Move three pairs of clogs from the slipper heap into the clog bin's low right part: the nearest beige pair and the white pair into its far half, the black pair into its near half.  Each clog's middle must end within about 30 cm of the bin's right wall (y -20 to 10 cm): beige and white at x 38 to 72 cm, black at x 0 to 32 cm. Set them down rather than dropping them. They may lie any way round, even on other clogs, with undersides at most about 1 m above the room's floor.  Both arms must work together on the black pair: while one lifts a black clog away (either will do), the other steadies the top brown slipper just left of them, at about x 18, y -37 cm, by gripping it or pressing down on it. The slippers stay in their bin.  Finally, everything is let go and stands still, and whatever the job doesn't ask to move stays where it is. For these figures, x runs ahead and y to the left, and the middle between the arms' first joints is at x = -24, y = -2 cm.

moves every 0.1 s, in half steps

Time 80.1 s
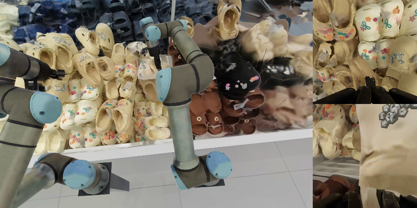C560 R506712433526590464501537593028 L393641363496588548400498495001

hold
R500504500
R500504500
R500506500
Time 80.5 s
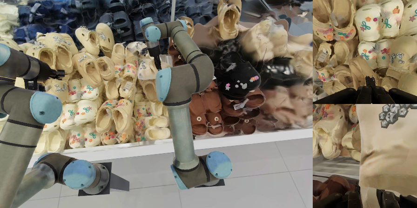C560 R506713433526590464501537593028 L393641363496588548400498495000

R500504500
R500506500
R500506498
R500506498
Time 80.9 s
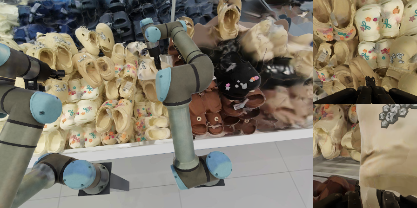C560 R506714433526590464501537593028 L393641363496588548400498495000

R500506498
hold
R500504500
R500504500
